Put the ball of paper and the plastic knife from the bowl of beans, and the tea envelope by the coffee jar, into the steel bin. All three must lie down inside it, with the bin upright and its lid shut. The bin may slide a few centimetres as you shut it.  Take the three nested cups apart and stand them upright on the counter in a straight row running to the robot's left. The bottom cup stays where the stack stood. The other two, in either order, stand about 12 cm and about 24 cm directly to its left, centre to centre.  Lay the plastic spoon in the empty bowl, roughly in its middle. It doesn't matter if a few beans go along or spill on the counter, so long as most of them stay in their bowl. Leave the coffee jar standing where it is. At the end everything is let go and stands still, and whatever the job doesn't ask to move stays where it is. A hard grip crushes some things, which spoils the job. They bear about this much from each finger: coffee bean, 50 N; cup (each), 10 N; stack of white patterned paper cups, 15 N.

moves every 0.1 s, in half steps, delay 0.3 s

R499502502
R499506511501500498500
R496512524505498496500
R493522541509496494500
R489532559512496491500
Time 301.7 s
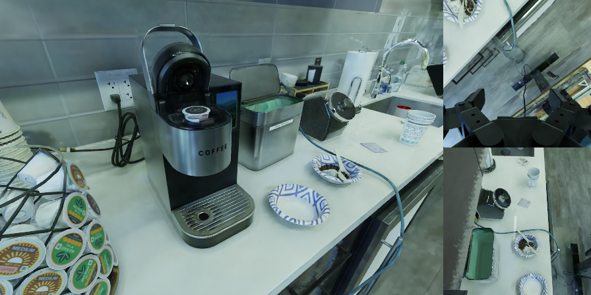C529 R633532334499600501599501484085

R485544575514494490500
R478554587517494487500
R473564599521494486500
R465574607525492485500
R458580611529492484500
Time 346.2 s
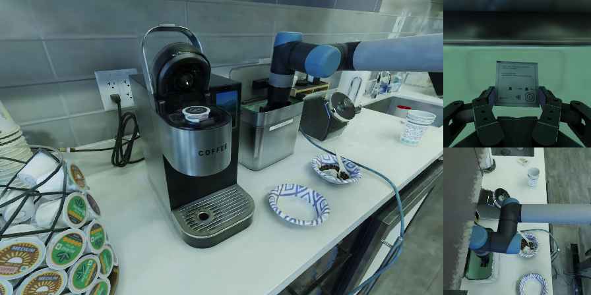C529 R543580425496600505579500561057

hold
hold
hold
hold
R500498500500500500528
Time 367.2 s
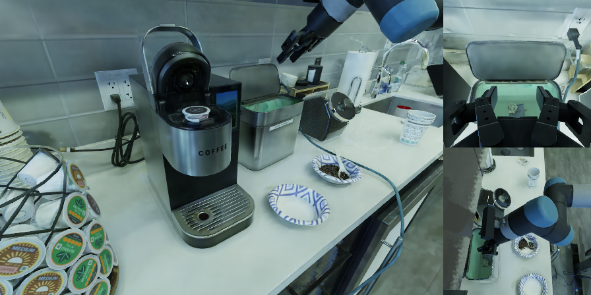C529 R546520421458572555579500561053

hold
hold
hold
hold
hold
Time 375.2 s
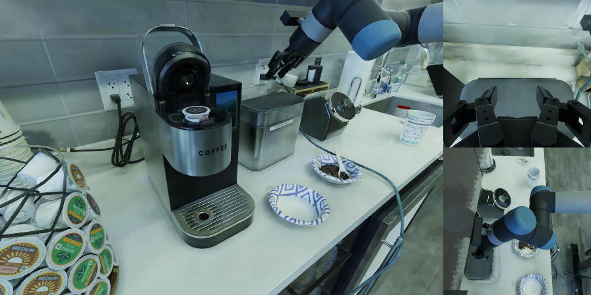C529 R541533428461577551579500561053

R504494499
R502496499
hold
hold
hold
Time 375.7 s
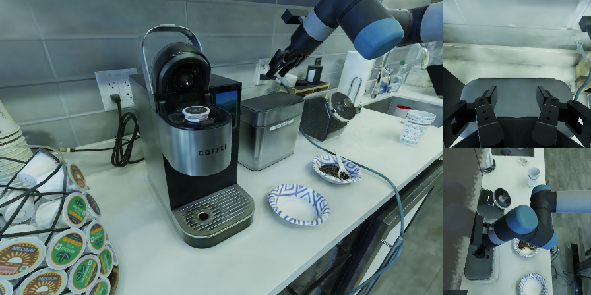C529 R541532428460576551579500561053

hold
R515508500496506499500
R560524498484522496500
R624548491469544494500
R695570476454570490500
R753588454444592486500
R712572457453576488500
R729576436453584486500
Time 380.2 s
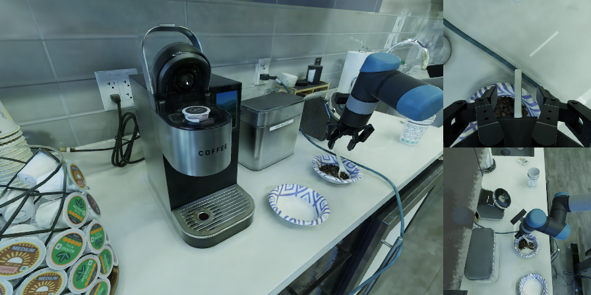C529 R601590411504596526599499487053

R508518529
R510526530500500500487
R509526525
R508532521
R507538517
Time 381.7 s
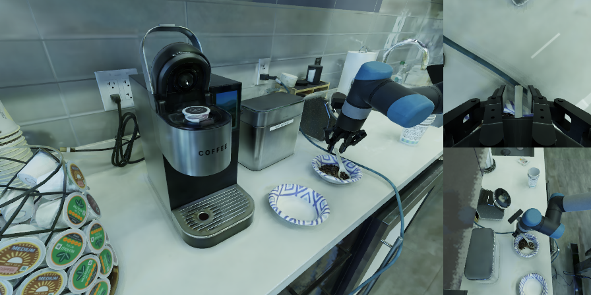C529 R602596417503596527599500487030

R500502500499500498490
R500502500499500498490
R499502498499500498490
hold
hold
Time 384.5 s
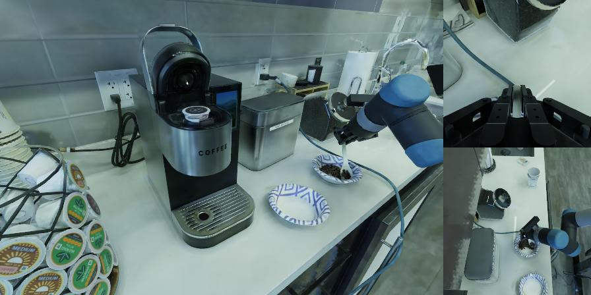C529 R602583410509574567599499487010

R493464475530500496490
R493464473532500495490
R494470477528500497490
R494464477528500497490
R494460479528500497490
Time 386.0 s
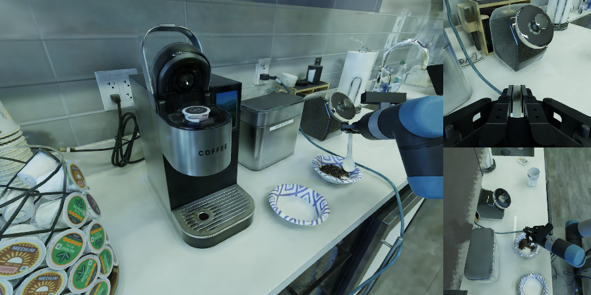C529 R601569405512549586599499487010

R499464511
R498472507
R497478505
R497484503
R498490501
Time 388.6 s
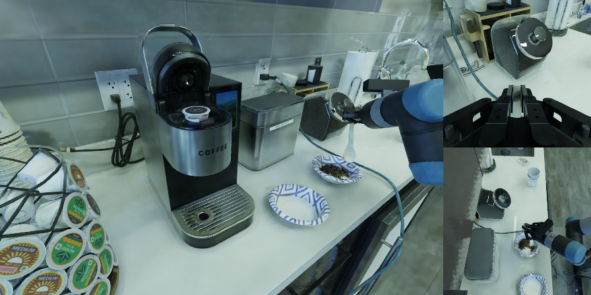C529 R601562407511548587599500487010

R377540484465478501490
R357546470457474501490
R345550455452472500490
R338550438446472500490
R338548422444472499490
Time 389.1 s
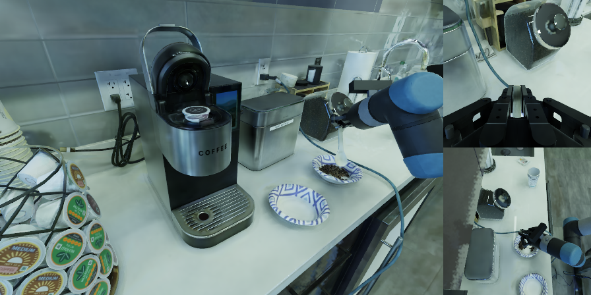C529 R591567406506558581600499494010

R342544406441474497490
R350538391441476495490
R365530383443478495490
R380522379445480494490
R397514381450484493490
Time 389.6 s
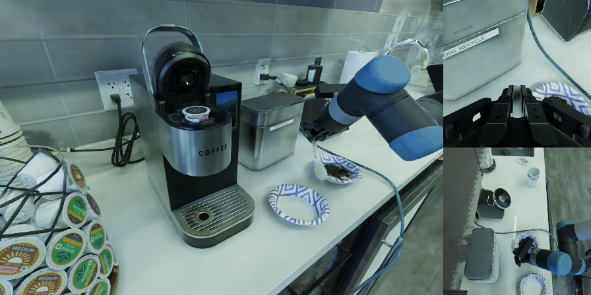C529 R567574397496578562600499509010

R414508391457488493490
R433502406465490495490
R452500430474494497490
R468498453483496498490
R480496472489498499490
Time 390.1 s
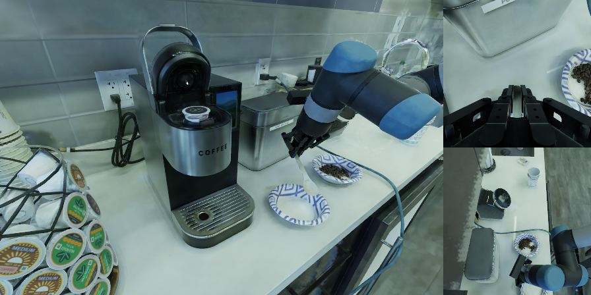C529 R551578380494592538598499519010

R488496485
R492496492
R495496495
R495498497
R495498497
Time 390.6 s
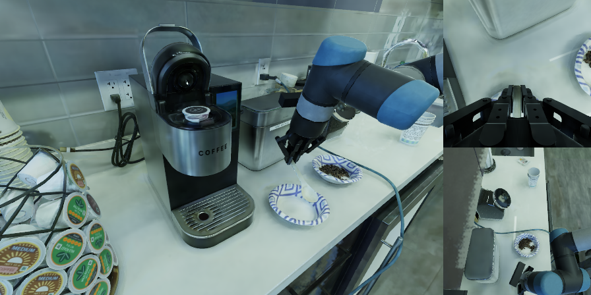C529 R546578373494595529598499521010

R496498499
hold
hold
hold
R502512499
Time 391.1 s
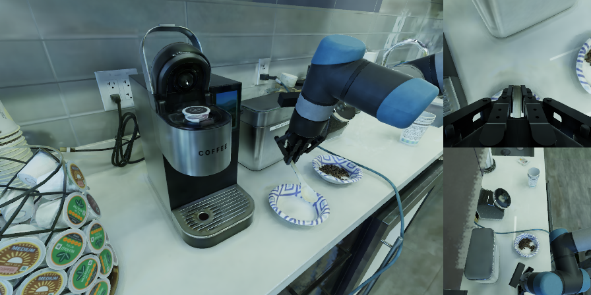C529 R546578373494596529598500521010

R502522499
R501532498
R501542498
R501546496
R501548496
R501548496
R501548496
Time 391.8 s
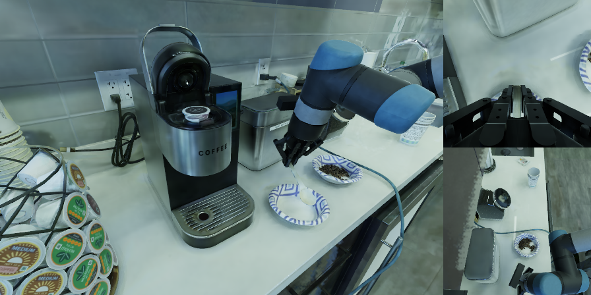C529 R545581373494596529598500521010

R501548496
R501548498
R501536498
R503536497
R503534497
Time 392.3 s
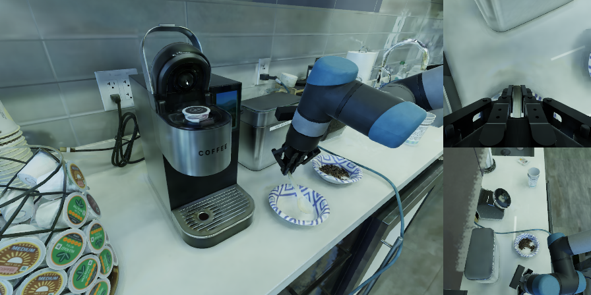C529 R545588372494596529598500521010

R504528499
R504522499500500500533
R504514499500500500533
R504510499500500500533
R504506499500500500533
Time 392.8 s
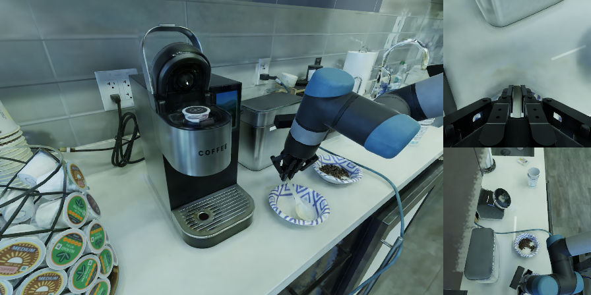C529 R545592372494596529598500521010

R504506499500500500527
R504504499499500498511
R504502499
hold
hold
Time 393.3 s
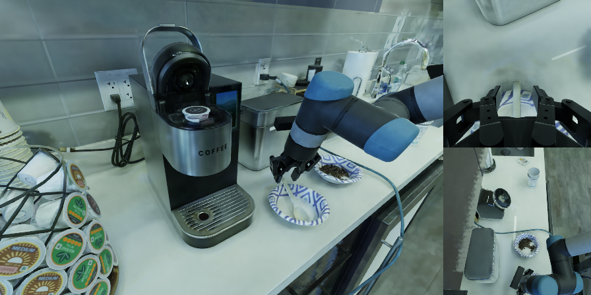C529 R545594372494596529598500521043

hold
hold
hold
hold
R499486502
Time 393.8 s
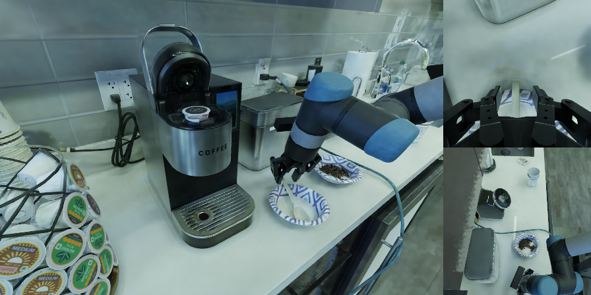C529 R545594372494596529598499521043

R499474502
R497464503
R498454501
R498448501
R498444501
R498454501
R499466502
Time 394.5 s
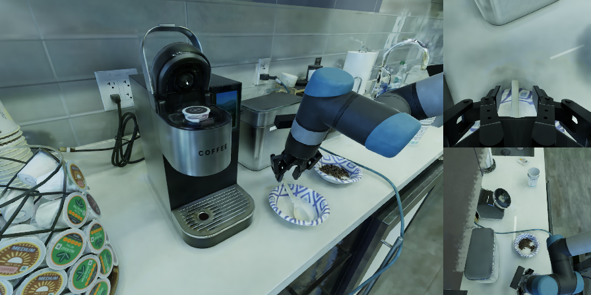C529 R545591372495596528598499521043

R497476503
R496484501
R498488501
R498488501
R498490501
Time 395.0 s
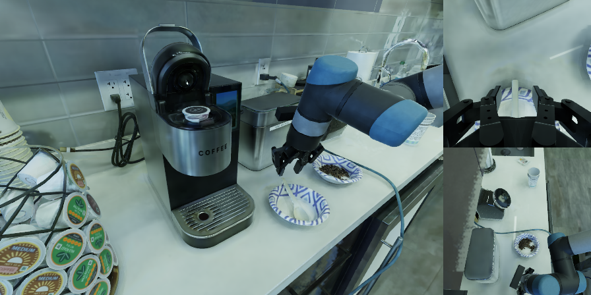C529 R545587372495596528598499521043

R498492501
R498496501
hold
hold
hold
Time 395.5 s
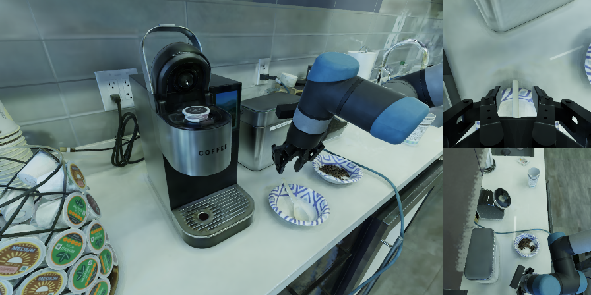C529 R545585372495596529598499521043

hold
R508500514
R533494553498502499500
R574484613495508495500
R630472682492512492500
R619478663492512492500
R672468706487516491500
R638478655490512494500
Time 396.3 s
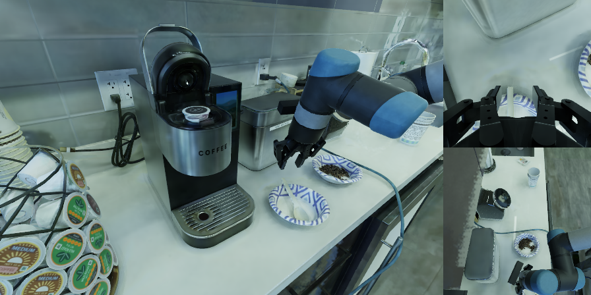C529 R549583378495596528598499520043

R703466698486516493500
R664476652488512495500
R739462692484518494500
R693472647486514495500
R773458675482520496500
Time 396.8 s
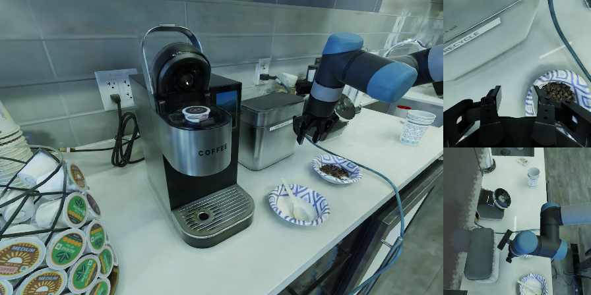C529 R571578405501597524599496513043

R718470631487514497500
R801456648483520498500
R737468610485514500500
R815454615484518502500
R746466580486514502500
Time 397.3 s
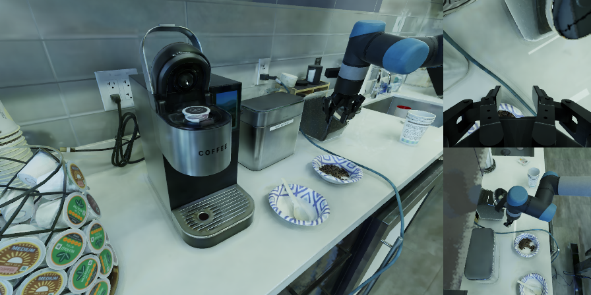C529 R604571430505598517600494504043

R813454577485518504500
R742468552488514503500
R798458544487518506500
R727470527489514505500
R765464515488516508500
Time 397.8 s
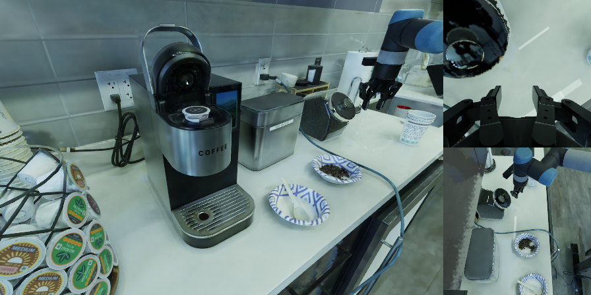C529 R645564446505599509600495496043

R700474506491512506500
R721470496491512506500
R712472488491512506500
R682478484493510506500
R633486487495508504500
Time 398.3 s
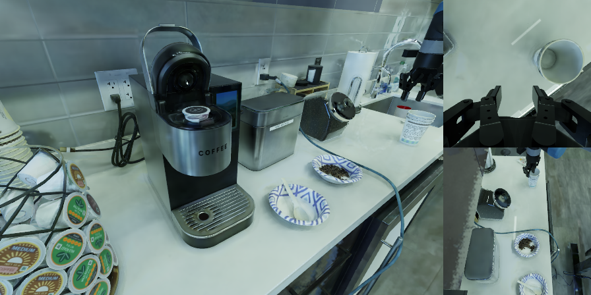C529 R682558450503600504599497489043

R582496490497504503500
R546502494
R524506498
R512508499
R506510500
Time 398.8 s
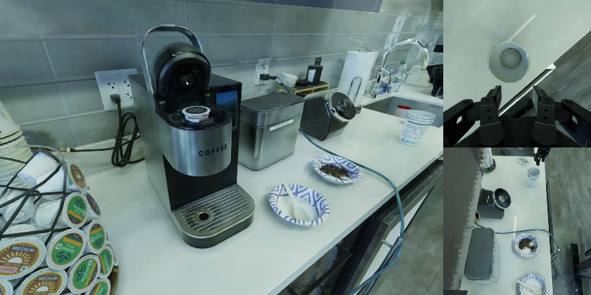C529 R706553449501600501599499484043

R504508499
R502508499
R500504500
hold
hold
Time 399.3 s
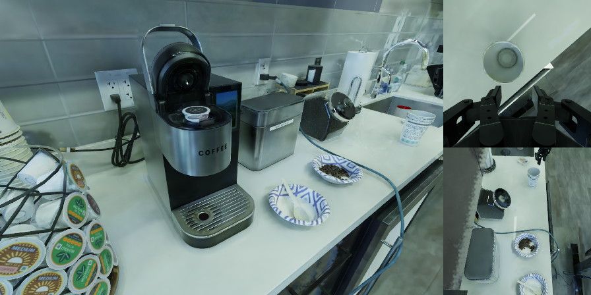C529 R708554448501600501599499484043

R488524518
R468572550
R456596566
R460586559
R468560544
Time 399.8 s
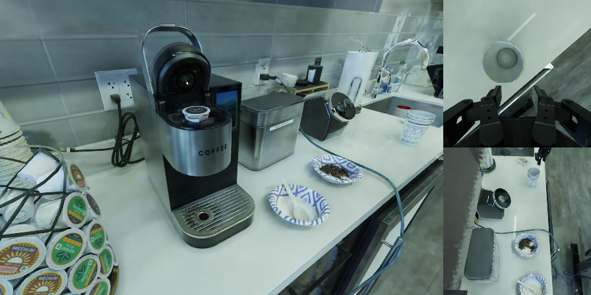C529 R708555449500600500599500484043

R480534526
R489516513
R494506508
R495500505
R497498503
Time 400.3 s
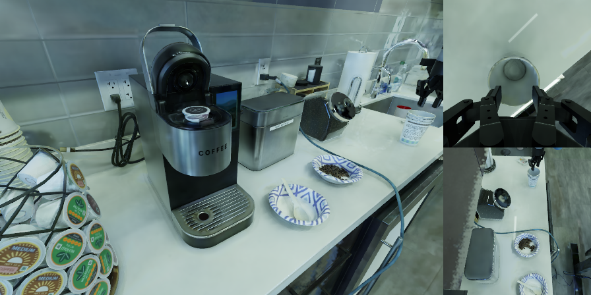C529 R703566456500600500599500484043

R496498501
R498498501
hold
hold
hold
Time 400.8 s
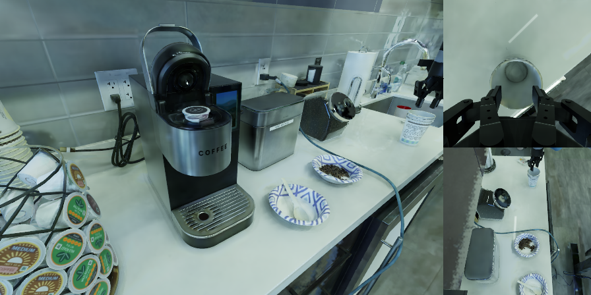C529 R703567457501600501599500484043

R501510498
R499520498
R499530498
R499536498
R499532498
R499534498
R499534498
R499530496
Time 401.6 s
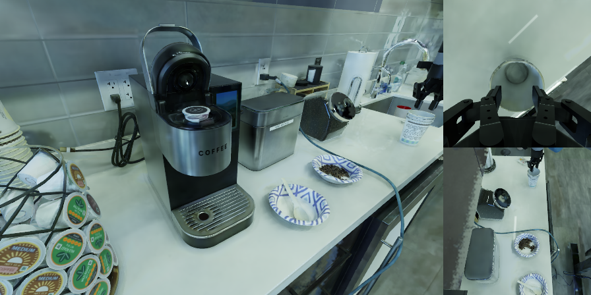C529 R702569457501600501599499484043

R499526496
R499522496
R499518498
R499514498
R499510498
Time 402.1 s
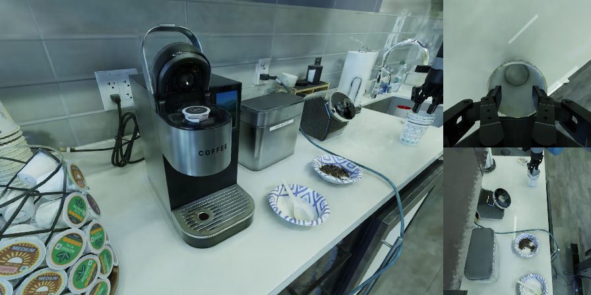C529 R702573457501600501599499484043

R499508498
R499508498
R499508498
R499506498498500501523
R499504498498500501523
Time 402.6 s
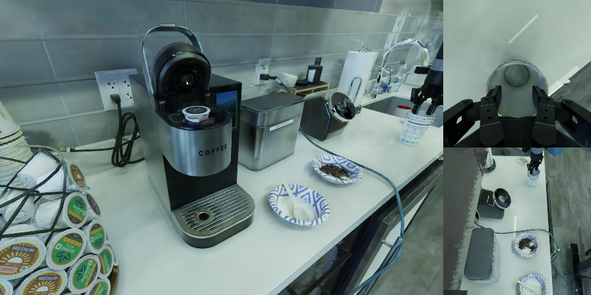C529 R702574457501600501599499484043

R500500500498500501523
R500498500500500500523
R501496502500500500513
R501496502
R501496502
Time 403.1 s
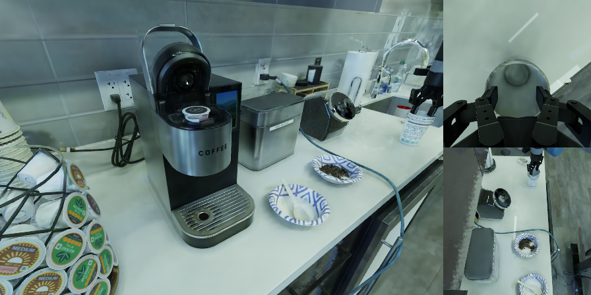C529 R702575457500600500599500484059

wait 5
R500490500
R500480500
R500470500
R500462500
R500458500
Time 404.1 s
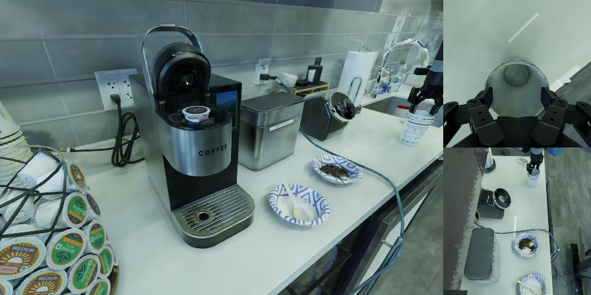C529 R702575457500600500599500484065

R500452500
R499460498
R499468498
R499478498
R500484500
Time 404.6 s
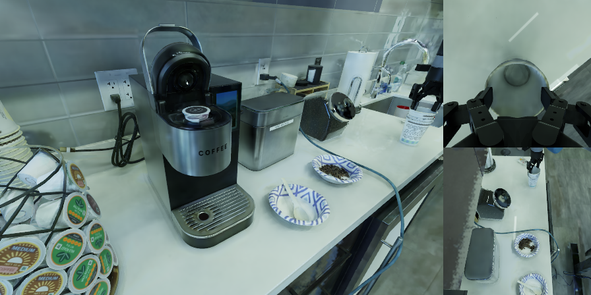C529 R702571457500600499599500484065

R500486500
R500488500
R500492500
R500496500
hold
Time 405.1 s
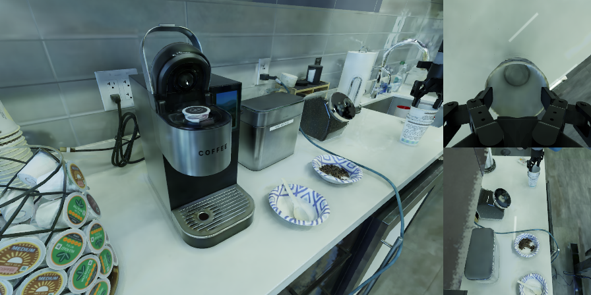C529 R702568457500600500599500484065

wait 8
R501486502
R505444509
R506386513
R506332513
R501296504
